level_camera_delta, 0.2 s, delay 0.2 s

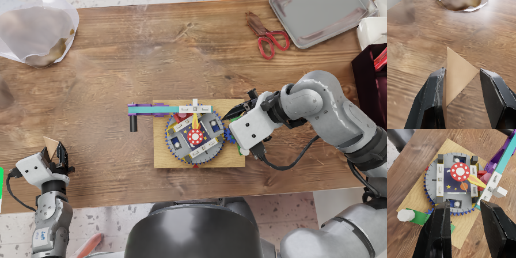R 72 512 136, -60 80 -6, -52 -33 79, 27. L -345 659 116, -31 37 88, 93 -8 36, 32. Camera 737, 0 97 24, 100 0 0

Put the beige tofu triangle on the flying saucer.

R547522465501481475501 L549474499513537509498
